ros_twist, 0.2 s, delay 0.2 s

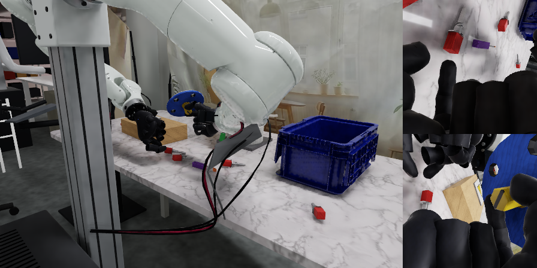R 344 -10 184, -23 86 46, -42 -51 75, 16, tips -10 -143 194, -1 -160 185, -30 -138 94, -13 -136 83, 2 -128 80. L 290 68 49, 50 -14 -85, -28 -96 -1, 22, tips -31 152 184, -20 170 179, -29 139 86, -18 136 76, 1 130 70. Camera -291 -662 371, 70 65 -29, 68 -73 0

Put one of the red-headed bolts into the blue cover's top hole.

right_twist: {linear: {x: 0.032, y: -0.011, z: 0.001}, angular: {x: 0.65, y: 1.06, z: -0.14}}
right_gripper: {position: 0.000}
right_thumb: {thumb_x: 0.000, thumb_y: 0.000, thumb_z: 0.000}
right_index: {index_x: 0.000, index_y: 0.000, index_z: 0.000}
right_middle: {middle_x: 0.000, middle_y: 0.000, middle_z: 0.000}
right_ring: {ring_x: 0.000, ring_y: 0.000, ring_z: 0.000}
right_little: {little_x: 0.000, little_y: 0.000, little_z: 0.000}
left_twist: {linear: {x: 0.001, y: -0.003, z: 0.001}, angular: {x: 0.00, y: 0.00, z: 0.00}}
left_gripper: {position: 0.025}
left_thumb: {thumb_x: 0.000, thumb_y: 0.000, thumb_z: 0.000}
left_index: {index_x: 0.000, index_y: 0.000, index_z: 0.000}
left_middle: {middle_x: 0.000, middle_y: 0.000, middle_z: 0.000}
left_ring: {ring_x: 0.000, ring_y: 0.000, ring_z: 0.000}
left_little: {little_x: 0.000, little_y: 0.000, little_z: 0.000}
